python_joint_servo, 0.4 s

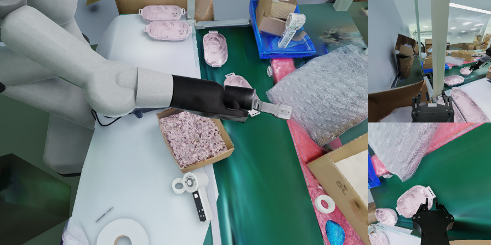R joints 63 28 -65 -28 108 55 -15, 614 -273 -6, 31 30 -90, -28 -88 -39, 23. L joints 36 11 -31 -123 -18 15 -38, 366 320 166, 93 -28 -24, -29 -96 0, 69. Camera 366 -714 790, 3 46 -89, 100 -7 -1
right.servo_j([1.098, 0.482, -1.136, -0.490, 1.880, 0.957, -0.256])
right.gripper.move(0.023)
left.servo_j([0.629, 0.194, -0.539, -2.150, -0.315, 0.256, -0.656])
left.gripper.move(0.069)

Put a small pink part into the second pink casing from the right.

right.servo_j([1.088, 0.527, -1.112, -0.575, 1.928, 0.966, -0.331])
right.gripper.move(0.024)
